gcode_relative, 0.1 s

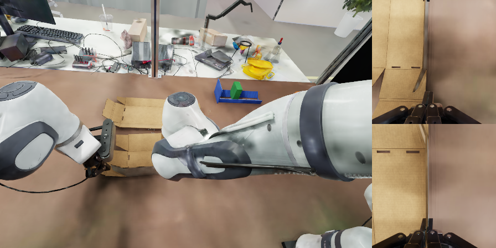R 326 -55 65, -2 1 -100, -100 -5 2, 4. L 300 166 126, 3 -26 -97, -100 -5 -2, 2. Camera 3 2 717, 63 -16 -76, -9 -99 13

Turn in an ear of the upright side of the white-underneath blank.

T1 G91 G1 X0.0 Y0.0 Z-0.3 A0.0 B0.0 C0.0 S0.0
T2 G91 G1 X1.4 Y-0.1 Z-13.0 A0.0 B0.0 C0.0 S2.3
